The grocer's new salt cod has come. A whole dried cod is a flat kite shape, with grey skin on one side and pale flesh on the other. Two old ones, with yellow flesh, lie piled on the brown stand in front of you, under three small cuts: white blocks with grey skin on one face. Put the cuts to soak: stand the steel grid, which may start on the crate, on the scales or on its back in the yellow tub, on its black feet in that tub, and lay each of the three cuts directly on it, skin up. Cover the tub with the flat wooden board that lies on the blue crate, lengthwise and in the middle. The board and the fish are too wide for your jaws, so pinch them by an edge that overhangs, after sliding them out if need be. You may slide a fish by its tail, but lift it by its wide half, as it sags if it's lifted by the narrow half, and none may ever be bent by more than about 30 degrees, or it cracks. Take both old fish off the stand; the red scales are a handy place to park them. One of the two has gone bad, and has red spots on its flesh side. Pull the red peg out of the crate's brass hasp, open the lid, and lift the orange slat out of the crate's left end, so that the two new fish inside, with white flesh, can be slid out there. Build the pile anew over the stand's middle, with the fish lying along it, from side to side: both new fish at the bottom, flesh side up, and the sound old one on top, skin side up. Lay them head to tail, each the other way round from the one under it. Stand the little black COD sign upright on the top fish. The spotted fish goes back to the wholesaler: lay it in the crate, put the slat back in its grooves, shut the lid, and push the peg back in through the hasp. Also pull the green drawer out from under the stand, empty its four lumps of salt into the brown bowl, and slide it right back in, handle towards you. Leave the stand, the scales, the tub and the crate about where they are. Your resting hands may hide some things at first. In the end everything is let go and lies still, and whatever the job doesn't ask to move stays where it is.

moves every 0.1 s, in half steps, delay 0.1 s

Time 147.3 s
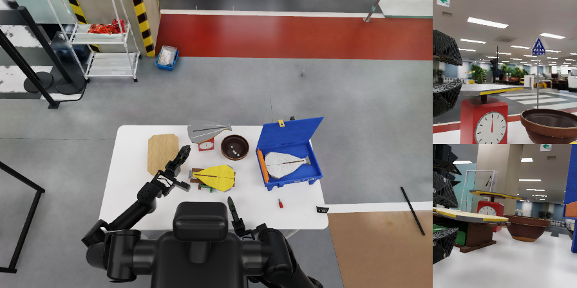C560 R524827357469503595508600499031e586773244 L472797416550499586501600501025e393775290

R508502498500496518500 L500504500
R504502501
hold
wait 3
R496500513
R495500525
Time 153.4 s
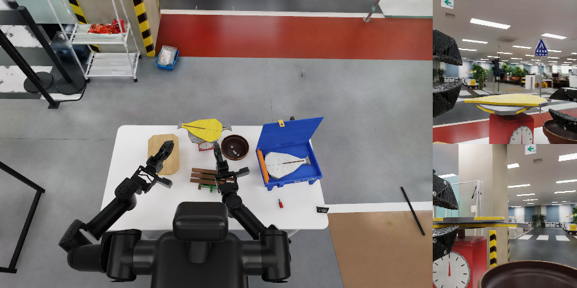C560 R505803423475500597500600500025e565785289 L452785416550500586500600500025e379763286

R506482470
R504478479
R505484483
R506486487
R506488489e516496499
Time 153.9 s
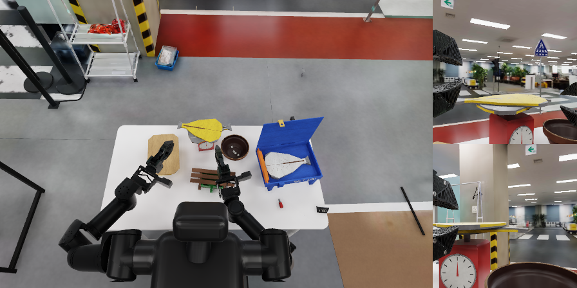C560 R506799417474500597500600500025e569785284 L452785416550500586500600500025e379763286

R504490489e516496501
R500490490
R500488490
R502494491
R501500496
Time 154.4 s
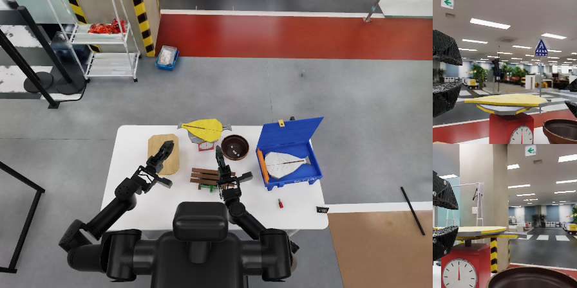C560 R507796415474500597500600500025e573784282 L452785416550500586500600500025e379763286

hold
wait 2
R521500484498500490500
R543500469498498480500
R559500460497496474500
R563500459497496472500
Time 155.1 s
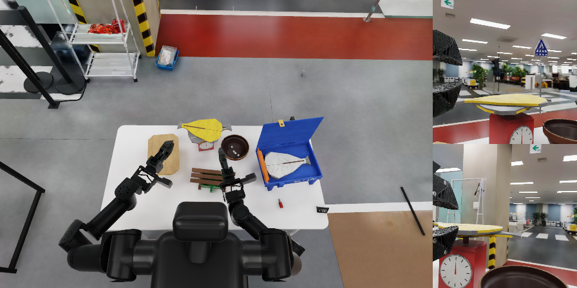C560 R514796409473505596512599498025e580781279 L452785416550500586500600500025e379763286

R562496461497498474500
R561498459497498474500
R563498457497496474500
R561498459497496474500
R562496461497496474505e559448468
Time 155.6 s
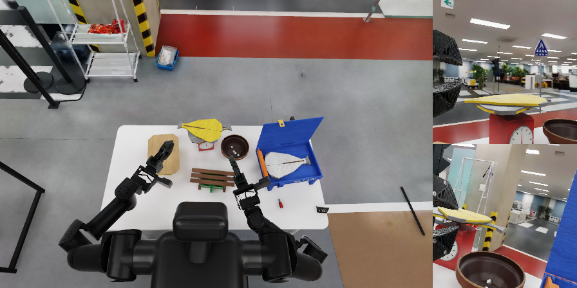C560 R527795400473513595532595496025e596772273 L452785416550500586500600500025e379763286

R561498459497496474505e557442468
R561500459497498474500
R561498459497496472500
R561496459496496470500
R555496467497496474500
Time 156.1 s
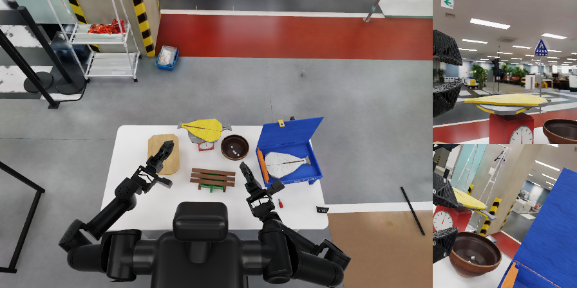C560 R544795389474523594556583495030e612753269 L452785416550500586500600500025e379763286

R551496471494494471500
R558494476493492465500
R553486489494488460500
R544488497492488461500
R536482509493486463500
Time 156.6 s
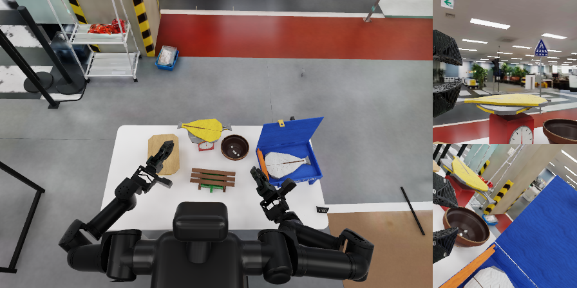C560 R557793385477536590578563495030e622729274 L452785416550500586500600500025e379763286

R531482514493486463500
R529480521492486461500
R525480526493486463500
R526484527495486462500
R528490527495486462500e487438535
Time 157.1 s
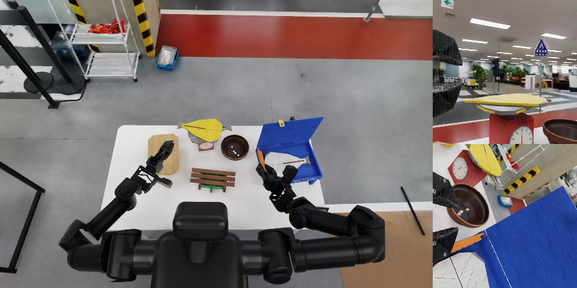C560 R564791389481550584594534501030e623708285 L452785416550500586500600500025e379763286

R525508526497486464500e490464531
R525524524499484464500
R518538511498488472500
R512534508500494482500
R507532503500496490500
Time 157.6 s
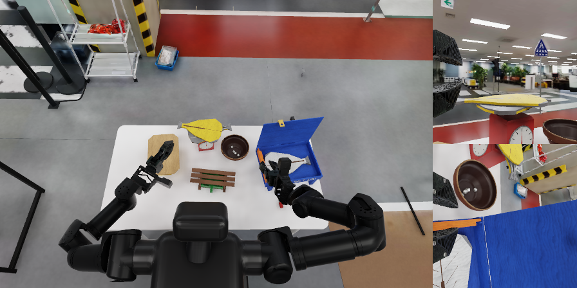C560 R569796393486556582599507512030e622703291 L452785416550500586500600500025e379763286

R507526503499496494500
R507520503499498494500
R504516501501498494500e500514502
R502516502501496494500e500514502
R504516501
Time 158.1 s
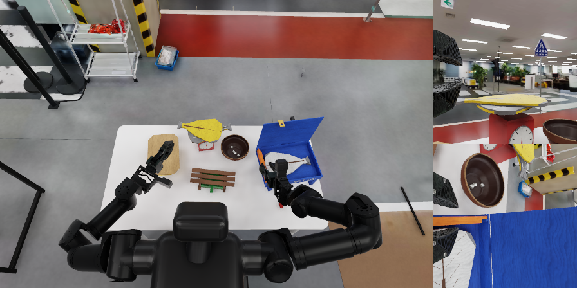C560 R570801394487557581599502515030e622706293 L452785416550500586500600500025e379763286

R505516503499498496500
R502510502
hold
hold
hold
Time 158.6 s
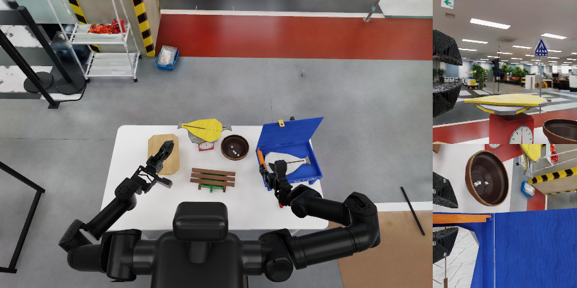C560 R570803394487557581599500516030e621707295 L452785416550500586500600500025e379763286

hold
R499514506
R498528511
R498542509
R497548507
R498546502
R500542498
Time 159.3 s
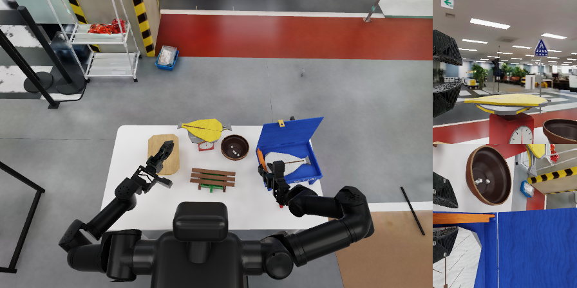C560 R570811396487557581599500516030e619710302 L452785416550500586500600500025e379763286

R501526496
R502512498
R500500500500500498470
R500498502502500498470
R498500500500500500479
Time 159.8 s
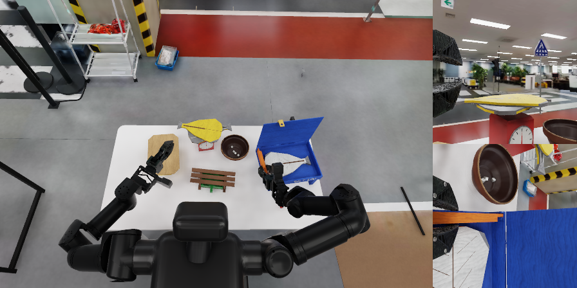C560 R570814396487557581599499516016e617711305 L452785416550500586500600500025e379763286

R500502498500500500485
R500500500500500500485
R500500500500500500485
R500476500
R500452500
R500434502
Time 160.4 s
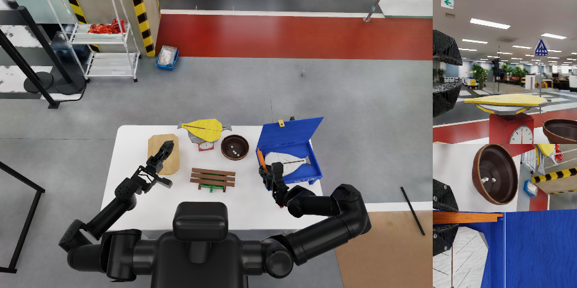C560 R570810396487558581599499516016e618710303 L452785416550500586500600500025e379763286

R501432504
R499458504
R499480504e506508480
Re504510487
R500496502
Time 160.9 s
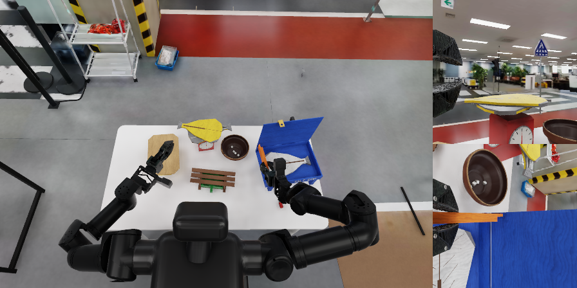C560 R570802396487557581599499516016e621708295 L452785416550500586500600500025e379763286

R498496502
hold
hold
R497480484
R495464466
R472478461
